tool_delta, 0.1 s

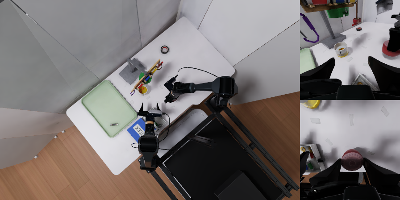R 158 1203 190, -2 100 -6, 77 5 64, 63. L 0 1195 133, 0 38 93, 99 10 -4, 95. Camera 1284, 0 99 14, 100 0 0

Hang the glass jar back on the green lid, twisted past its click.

R502509522494503499460 L489479533499498495501
